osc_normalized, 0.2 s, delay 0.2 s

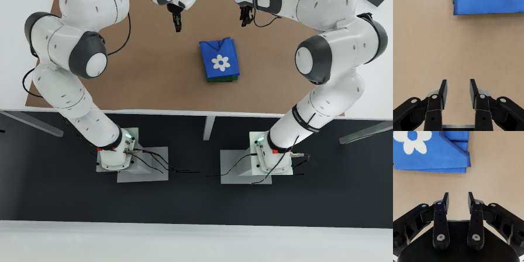R 532 -223 179, 0 0 -100, 98 17 0, 37. L 495 91 175, -1 1 -100, -98 -18 1, 36. Camera -266 -4 1055, 27 -1 -96, 2 -100 1

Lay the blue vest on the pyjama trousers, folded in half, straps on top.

[0.003, 0.004, -0.002, 0.000, -0.005, 0.000, 0.16, 0.000, 0.000, 0.000, 0.000, 0.000, 0.000, 0.16]
